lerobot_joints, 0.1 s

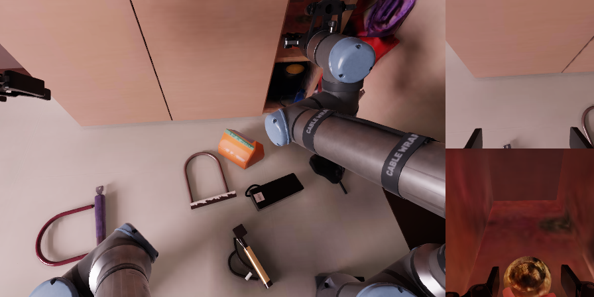R joints -63 -103 -115 9 71 10, 701 -223 305, 89 8 -46, 9 -100 -1, 66. L joints -44 -53 -111 -86 69 41, 373 384 408, 47 -2 -88, 1 -100 3, 88. Camera 72 -8 754, 48 2 -88, 1 -100 -1
{"right_j1.pos": -63.2, "right_j2.pos": -102.7, "right_j3.pos": -115.1, "right_j4.pos": 8.7, "right_j5.pos": 71.0, "right_j6.pos": 10.5, "right_grip.pos": 75, "left_j1.pos": -44.4, "left_j2.pos": -52.7, "left_j3.pos": -111.4, "left_j4.pos": -86.1, "left_j5.pos": 69.4, "left_j6.pos": 40.6, "left_grip.pos": 100}

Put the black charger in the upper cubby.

{"right_j1.pos": -62.1, "right_j2.pos": -99.8, "right_j3.pos": -118.7, "right_j4.pos": 9.2, "right_j5.pos": 70.0, "right_j6.pos": 11.1, "right_grip.pos": 76, "left_j1.pos": -44.4, "left_j2.pos": -52.7, "left_j3.pos": -111.4, "left_j4.pos": -86.1, "left_j5.pos": 69.4, "left_j6.pos": 40.6, "left_grip.pos": 100}
